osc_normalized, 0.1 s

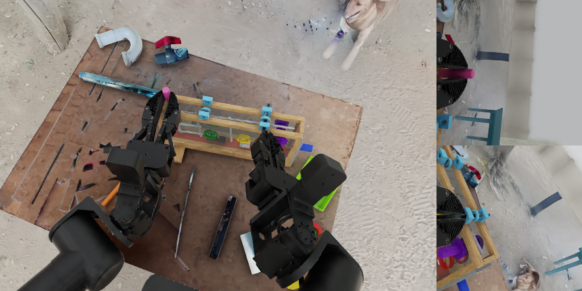R 457 29 195, 83 35 -42, 11 -86 -50, 5. L 458 240 210, 98 18 1, 18 -98 7, 13. Camera 151 5 845, 37 15 -92, 37 -93 0

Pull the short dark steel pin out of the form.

[-0.015, -0.003, 0.000, 0.000, 0.000, 0.000, 1.00, 0.000, 0.000, 0.000, 0.000, 0.000, 0.000, 1.00]
